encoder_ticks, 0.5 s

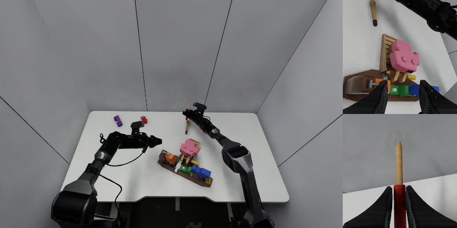R joints 21 142 -110 -29 0 59, 631 -70 111, 83 33 -44, 11 -88 -47, 12. L joints -7 82 -57 -60 50 36, 329 110 240, 36 -73 -58, -33 -68 65, 32. Camera -101 59 970, 63 -2 -77, 0 -100 2
2287,3664,792,1716,2042,2714,12,1973,2982,1395,1363,2613,2457,32

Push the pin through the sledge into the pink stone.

2305,3645,850,1879,1995,2604,0,2018,3137,1329,1264,2648,2500,31
